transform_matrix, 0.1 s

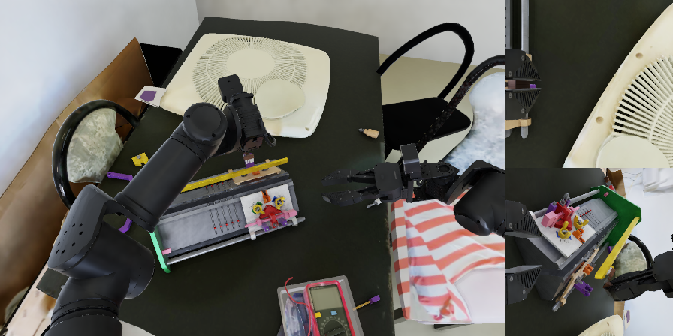R 494 -163 115, 24 87 -42, 96 -26 0, 36. L 650 37 138, 40 4 -92, 20 -98 4, 10. Camera 142 78 750, 57 -8 -82, -13 -99 0
right matrix: 0.110 0.964 0.240 0.494 0.406 -0.264 0.875 -0.163 0.907 0.001 -0.421 0.115; gripper: 0.036
left matrix: 0.896 0.198 0.397 0.650 0.198 -0.979 0.041 0.037 0.397 0.042 -0.917 0.138; gripper: 0.010

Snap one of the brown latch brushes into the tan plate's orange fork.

right matrix: 0.110 0.964 0.241 0.494 0.406 -0.264 0.875 -0.163 0.907 0.002 -0.421 0.115; gripper: 0.037
left matrix: 0.907 0.197 0.372 0.640 0.193 -0.980 0.049 0.027 0.374 0.027 -0.927 0.127; gripper: 0.000
